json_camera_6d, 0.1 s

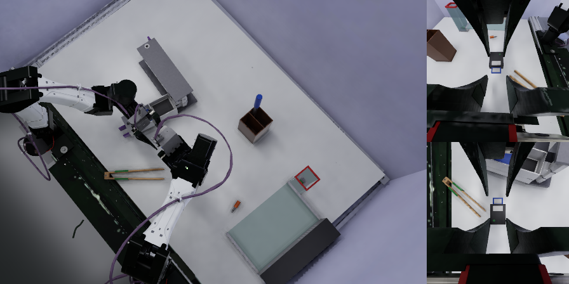R -121 43 1254, -51 -33 79, 70 -69 17, 36. L -170 -1 1274, 68 73 3, -72 68 -17, 43. Camera 1356, 0 -23 -97
{"right": {"position": [-0.121, 0.043, 1.254], "rotation": [-0.493, -0.643, -0.586, 0.704, -0.691, 0.166], "gripper": 0.036}, "left": {"position": [-0.170, -0.001, 1.274], "rotation": [0.140, -0.094, -0.986, -0.716, 0.679, -0.166], "gripper": 0.043}}

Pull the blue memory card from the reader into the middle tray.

{"right": {"position": [-0.121, 0.043, 1.254], "rotation": [-0.491, -0.645, -0.586, 0.705, -0.689, 0.168], "gripper": 0.023}, "left": {"position": [-0.159, 0.003, 1.268], "rotation": [0.140, -0.102, -0.985, -0.697, 0.696, -0.172], "gripper": 0.044}}
